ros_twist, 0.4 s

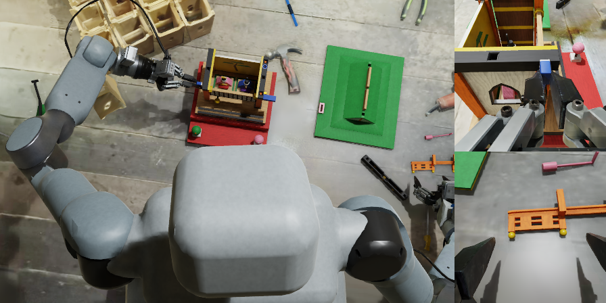R 167 -615 41, 72 -2 -69, -3 -100 0, 88. L 438 86 205, -16 -88 -45, -98 18 0, 8. Camera 13 18 1544, 17 -1 -99, -3 -100 0

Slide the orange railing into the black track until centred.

right_twist: {linear: {x: 0.000, y: 0.000, z: 0.000}, angular: {x: 0.00, y: 0.00, z: 0.00}}
right_gripper: {position: 0.087}
left_twist: {linear: {x: 0.000, y: 0.000, z: -0.011}, angular: {x: 0.01, y: 0.00, z: 0.00}}
left_gripper: {position: 0.000}
